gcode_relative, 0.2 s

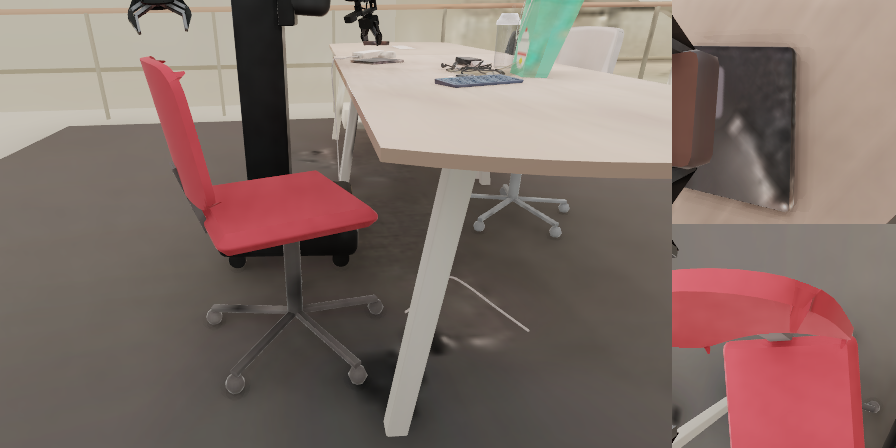R -395 -643 158, 14 -24 -96, 93 36 5, 106. L 228 405 86, 22 16 -96, -65 76 -2, 73. Camera 17 -1898 202, 1 91 -41, 100 -2 -1

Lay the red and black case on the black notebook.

T1 G91 G1 X-19.8 Y-4.3 Z0.9 A-1.5 B-0.2 C0.1 S106.6
T2 G91 G1 X-0.7 Y9.1 Z-1.5 A1.8 B-0.3 C-0.8 S31.5
